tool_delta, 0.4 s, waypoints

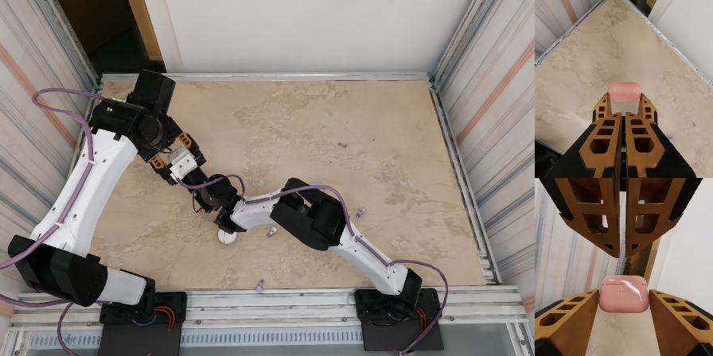R -239 741 515, -63 -35 70, 78 -23 59, 60. L -237 683 487, -14 86 49, 76 -22 61, 0. Camera 950, 0 87 50, 100 -1 0

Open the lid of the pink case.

R513492502501506502458 L501494502502500500500
